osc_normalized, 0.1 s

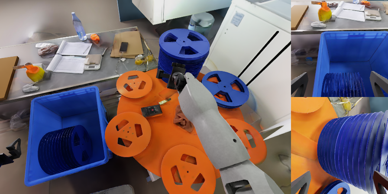R 622 -604 272, 78 -15 -60, 54 -32 78, 89. L 449 250 184, 94 1 -35, 2 -100 0, 89. Base. Camera 149 -329 812, 55 -14 -83, -22 -97 1

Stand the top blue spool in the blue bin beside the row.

[0.026, -0.033, 0.035, -0.033, 0.007, -0.001, -0.98, 0.000, 0.000, 0.000, 0.000, 0.000, 0.000, -0.99, 0.000, 0.000, 0.000]
